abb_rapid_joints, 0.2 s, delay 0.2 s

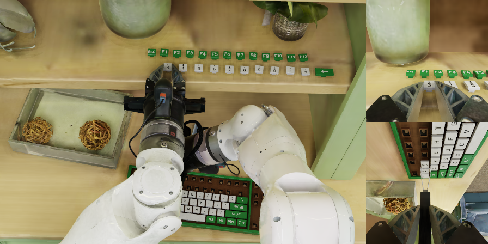R joints -163 90 94 -54 -49 19 -55, 569 39 116, 10 72 -68, -99 14 0, 15. L joints 40 -80 -44 -103 -63 40 69, 641 -1 365, 99 -3 -16, -3 -100 0, 15. Camera 9 -17 1196, 53 -1 -85, 0 -100 2
T_ROB_R: MoveAbsJ [-163.4,89.6,94.3,-54.5,-49.5,19.1,-55.0], vmax, fine, tool0;
T_ROB_R: g_MoveTo 14.6;
T_ROB_L: MoveAbsJ [39.5,-80.2,-43.5,-103.0,-62.6,40.2,69.0], vmax, fine, tool0;
T_ROB_L: g_MoveTo 14.8;

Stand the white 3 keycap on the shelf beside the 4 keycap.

T_ROB_R: g_MoveTo 0.0;
T_ROB_L: MoveAbsJ [39.6,-80.3,-43.7,-103.1,-63.0,40.5,69.3], vmax, fine, tool0;
T_ROB_L: g_MoveTo 29.8;
